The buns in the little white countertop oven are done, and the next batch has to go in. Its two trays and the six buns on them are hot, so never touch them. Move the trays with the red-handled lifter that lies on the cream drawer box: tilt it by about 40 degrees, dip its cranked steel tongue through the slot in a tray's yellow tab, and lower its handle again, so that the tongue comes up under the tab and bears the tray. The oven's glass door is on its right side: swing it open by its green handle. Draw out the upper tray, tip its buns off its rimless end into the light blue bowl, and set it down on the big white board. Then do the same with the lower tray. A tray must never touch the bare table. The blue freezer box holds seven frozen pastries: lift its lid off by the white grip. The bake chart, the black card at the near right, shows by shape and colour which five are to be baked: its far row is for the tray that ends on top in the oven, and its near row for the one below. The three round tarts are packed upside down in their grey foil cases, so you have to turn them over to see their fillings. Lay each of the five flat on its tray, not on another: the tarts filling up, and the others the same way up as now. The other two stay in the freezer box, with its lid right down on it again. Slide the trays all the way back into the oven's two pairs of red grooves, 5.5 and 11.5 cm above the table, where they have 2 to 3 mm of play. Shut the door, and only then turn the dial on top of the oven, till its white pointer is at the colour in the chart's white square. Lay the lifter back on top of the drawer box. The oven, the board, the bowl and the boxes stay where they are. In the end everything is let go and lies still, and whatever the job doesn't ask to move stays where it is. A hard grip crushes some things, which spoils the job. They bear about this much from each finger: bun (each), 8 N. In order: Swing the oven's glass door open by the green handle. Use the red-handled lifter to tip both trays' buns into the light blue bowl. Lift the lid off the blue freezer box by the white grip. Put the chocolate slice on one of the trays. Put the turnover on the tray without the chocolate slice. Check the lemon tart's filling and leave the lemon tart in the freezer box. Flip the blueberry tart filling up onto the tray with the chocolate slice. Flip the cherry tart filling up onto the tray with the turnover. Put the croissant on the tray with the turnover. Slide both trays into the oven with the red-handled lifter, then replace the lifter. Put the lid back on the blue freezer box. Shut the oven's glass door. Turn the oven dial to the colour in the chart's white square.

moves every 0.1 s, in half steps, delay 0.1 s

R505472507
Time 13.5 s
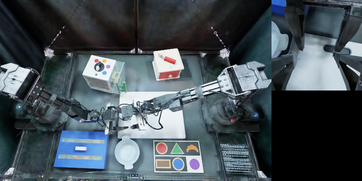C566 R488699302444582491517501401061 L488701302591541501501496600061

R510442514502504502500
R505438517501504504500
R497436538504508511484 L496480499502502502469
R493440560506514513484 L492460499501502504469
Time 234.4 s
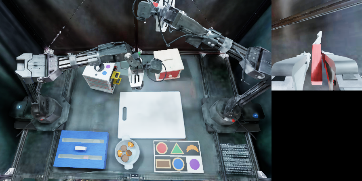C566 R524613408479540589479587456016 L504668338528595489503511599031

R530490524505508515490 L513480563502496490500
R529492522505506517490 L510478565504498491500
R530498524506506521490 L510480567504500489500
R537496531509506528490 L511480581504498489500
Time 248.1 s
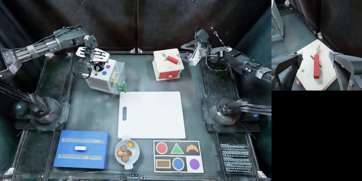C566 R555663385426548548446500416045 L451670365499600499596500473035

L502494498
L500494500
L500494500500500498472
L500494500500500498472
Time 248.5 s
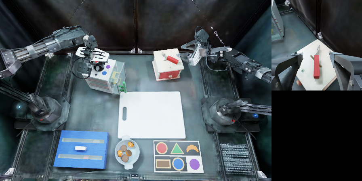C566 R555663385426548548446500416045 L451670365500600499596500473023

L500496498500500498485
hold
L502496500
L500494500
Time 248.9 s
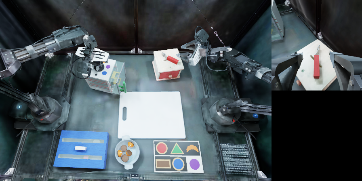C566 R555663385426548548446500416045 L451670365500600499596500473012

L502496498
hold
L500496498500476500490
L500498498500454500490
L502498500500432500504
L502496500502422500490
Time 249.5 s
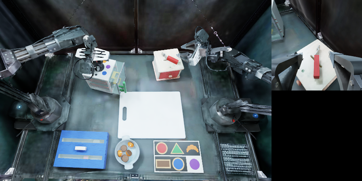C566 R555663385426548548446500416045 L451670365501600499600499498012

L502496500500412500500
L500498500500408502490
L502496500500404502490
L504496501500400502490
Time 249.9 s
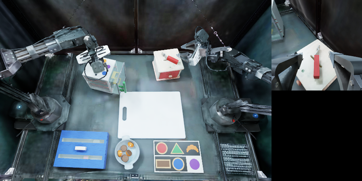C566 R555663385426548548446500416045 L450670365502600500584499555012

L504496499500402502490
L504498501500402502490
L504498501500408502490
L504498501500414502490
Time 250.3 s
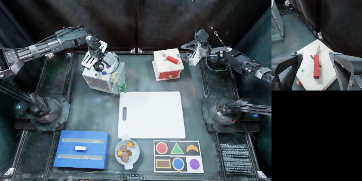C566 R555663385426548548446500416045 L450670365502600500535499594012

L504498501500424502504
L504496501500432500490
L506496503500460500500
L506498501500482500490
